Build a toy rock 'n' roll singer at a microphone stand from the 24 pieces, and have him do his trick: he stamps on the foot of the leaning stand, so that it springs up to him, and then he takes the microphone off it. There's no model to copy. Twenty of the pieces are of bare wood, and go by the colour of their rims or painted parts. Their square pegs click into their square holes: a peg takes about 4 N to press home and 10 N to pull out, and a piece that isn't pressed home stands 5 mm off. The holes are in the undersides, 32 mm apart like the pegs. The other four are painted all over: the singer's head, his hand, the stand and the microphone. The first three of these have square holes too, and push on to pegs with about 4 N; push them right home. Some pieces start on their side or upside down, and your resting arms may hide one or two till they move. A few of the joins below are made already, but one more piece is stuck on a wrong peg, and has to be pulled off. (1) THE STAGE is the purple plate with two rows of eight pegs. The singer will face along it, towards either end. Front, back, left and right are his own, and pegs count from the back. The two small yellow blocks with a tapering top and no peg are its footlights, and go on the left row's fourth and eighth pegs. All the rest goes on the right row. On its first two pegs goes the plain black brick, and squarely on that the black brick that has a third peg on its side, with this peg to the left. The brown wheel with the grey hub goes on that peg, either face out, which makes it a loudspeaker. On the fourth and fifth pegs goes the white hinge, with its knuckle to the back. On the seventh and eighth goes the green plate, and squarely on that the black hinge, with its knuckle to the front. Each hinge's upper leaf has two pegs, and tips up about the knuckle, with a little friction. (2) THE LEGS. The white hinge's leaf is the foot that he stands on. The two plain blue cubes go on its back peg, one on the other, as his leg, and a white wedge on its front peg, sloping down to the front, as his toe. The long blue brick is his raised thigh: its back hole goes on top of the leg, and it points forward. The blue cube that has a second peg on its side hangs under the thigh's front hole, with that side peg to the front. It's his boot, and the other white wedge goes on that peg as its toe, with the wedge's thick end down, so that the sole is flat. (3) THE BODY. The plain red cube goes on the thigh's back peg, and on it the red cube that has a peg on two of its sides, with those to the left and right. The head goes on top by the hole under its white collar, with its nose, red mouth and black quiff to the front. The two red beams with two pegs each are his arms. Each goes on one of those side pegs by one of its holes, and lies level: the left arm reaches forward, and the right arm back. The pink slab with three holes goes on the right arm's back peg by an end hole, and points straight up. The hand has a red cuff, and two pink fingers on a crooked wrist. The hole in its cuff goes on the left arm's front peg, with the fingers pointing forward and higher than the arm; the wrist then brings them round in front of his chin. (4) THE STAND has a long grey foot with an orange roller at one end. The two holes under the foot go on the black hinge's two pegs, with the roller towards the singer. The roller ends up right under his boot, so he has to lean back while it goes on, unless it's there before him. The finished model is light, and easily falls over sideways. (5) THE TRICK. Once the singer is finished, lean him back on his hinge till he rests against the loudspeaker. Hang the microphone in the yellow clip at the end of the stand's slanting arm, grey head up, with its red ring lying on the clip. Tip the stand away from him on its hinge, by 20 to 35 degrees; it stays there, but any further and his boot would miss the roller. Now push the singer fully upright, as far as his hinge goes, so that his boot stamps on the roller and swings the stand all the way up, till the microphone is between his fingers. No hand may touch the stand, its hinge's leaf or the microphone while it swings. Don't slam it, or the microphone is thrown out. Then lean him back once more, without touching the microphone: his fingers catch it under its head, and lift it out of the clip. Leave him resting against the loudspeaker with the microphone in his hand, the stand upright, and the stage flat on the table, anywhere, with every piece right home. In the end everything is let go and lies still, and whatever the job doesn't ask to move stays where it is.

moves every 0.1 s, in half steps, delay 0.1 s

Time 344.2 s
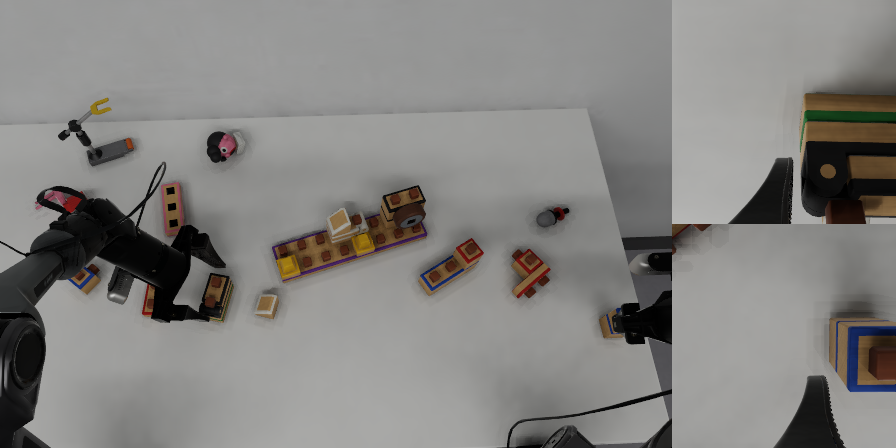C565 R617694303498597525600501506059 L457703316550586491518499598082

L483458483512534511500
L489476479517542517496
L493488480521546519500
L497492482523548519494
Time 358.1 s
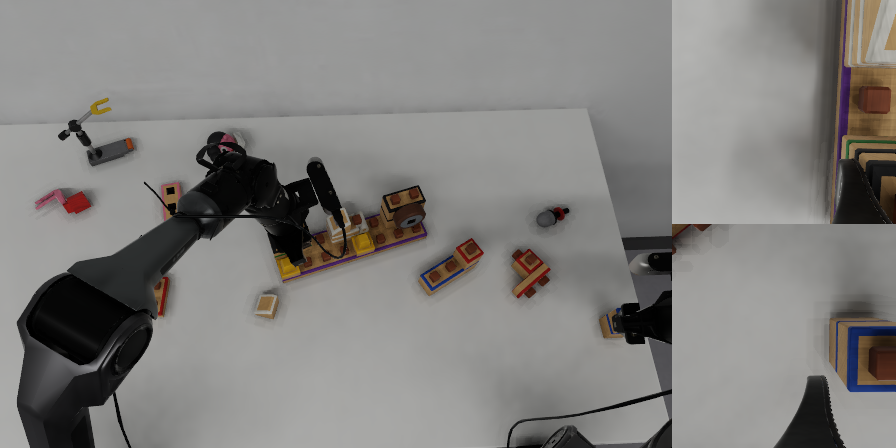C565 R617694303498597525600501506059 L495703339524597510534501406031

L485566469484502507490
L484570465482502509490
L484564465482502509490
L500500500500500500490
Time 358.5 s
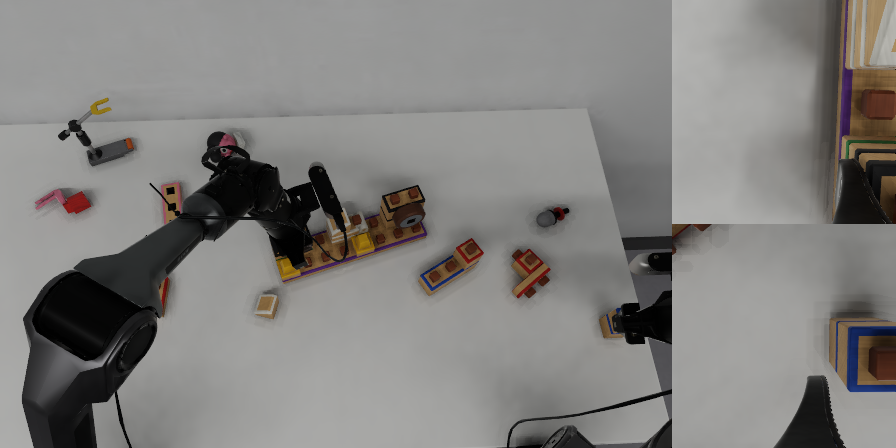C565 R617694303498597525600501506059 L495704339524597510534501406031

L500500500500500500490
L498508496
L498508496
L498506498
L500502500
L500500500500500500490
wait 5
R496520508 L500500498500500500520
R493538516502498500500 L500500498500500500520
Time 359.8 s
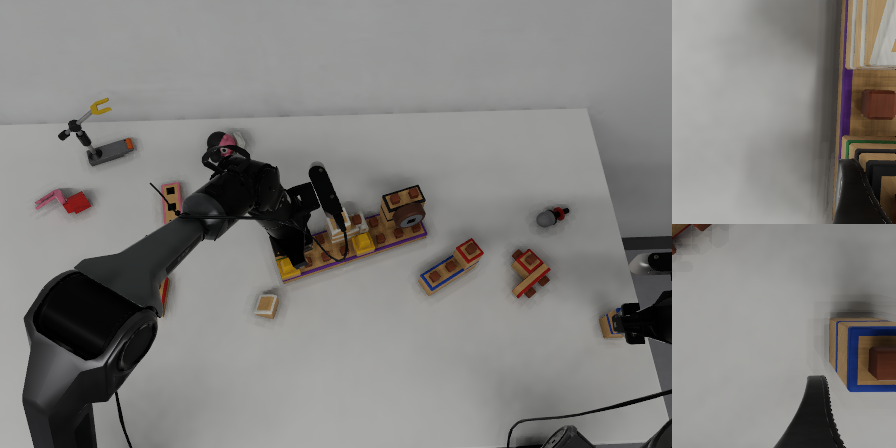C565 R617695303498597525600501505059 L495704339524597510534501406037

R493536514 L500500500500500500513
R493534514 L494486500
R493530512 L490474500
R493530512 L488466499
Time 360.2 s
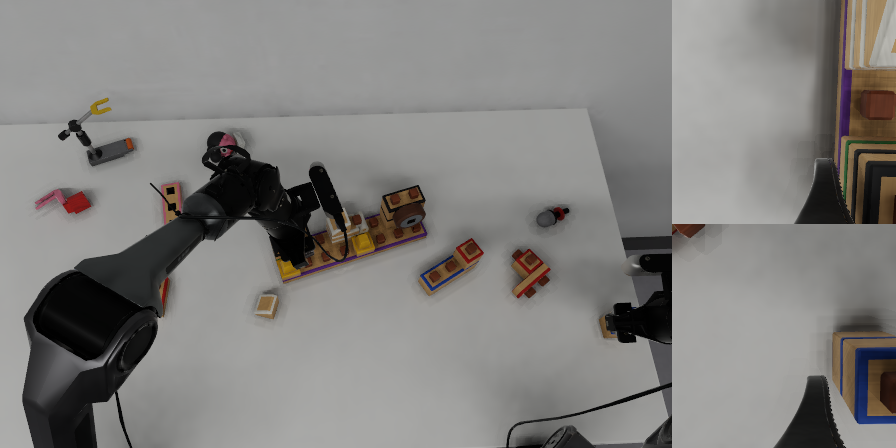C565 R617701305498597526600501505059 L495704339524597510534501406050

R494526510 L486462501
R496518506 L488468501502498500500
R494512504 L488472501
R494506502 L488474499
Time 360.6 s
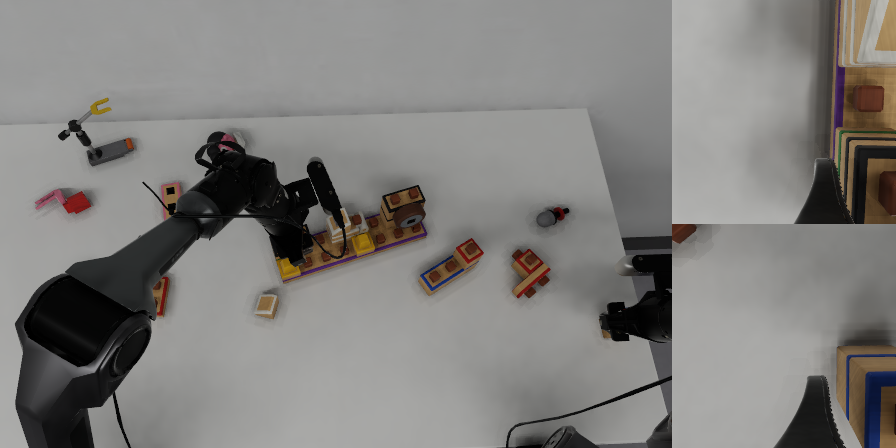C565 R617704306498597526600501505059 L494700339525596511534502406050

R494504500 L488474497498500502500
R494504500 L488474495
R496504498 L490478498
R498504498500500500500 L492484500
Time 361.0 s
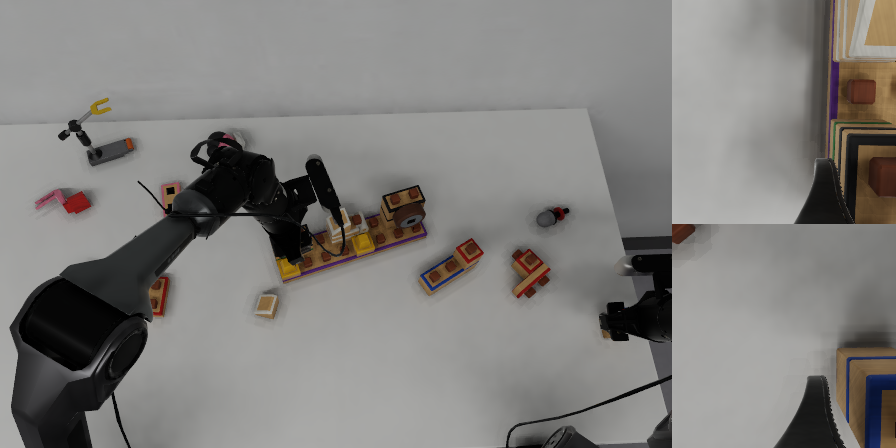C565 R617704306498597526600501505059 L494697338524597509533501406050

R498502498 L492486504
R496502498 L492488504
R496504498 L492488504
R496502498 L494488502
R496502500 L494488502
R496502500 L494488502
R496502498 L494488502
R496502498 L494488502
R496502500 L494490504
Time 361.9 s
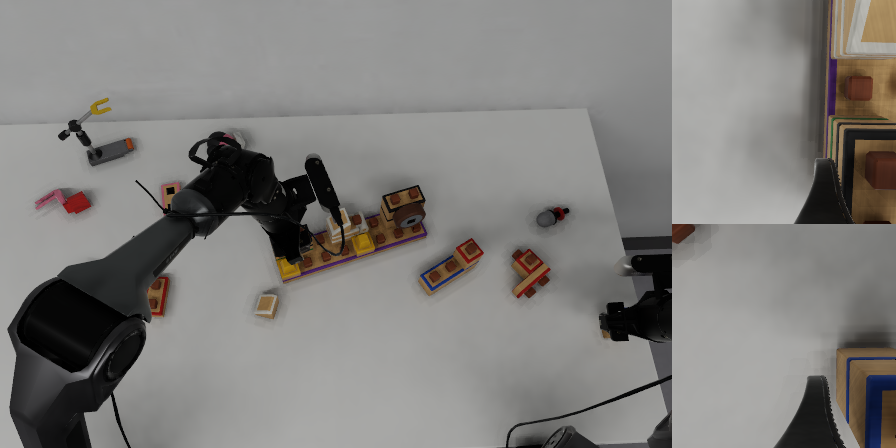C565 R617704306498597526600500505059 L493697338524597509533501406050

R496502498 L496492504
R496502498 L498496502
R496502500
R496502500
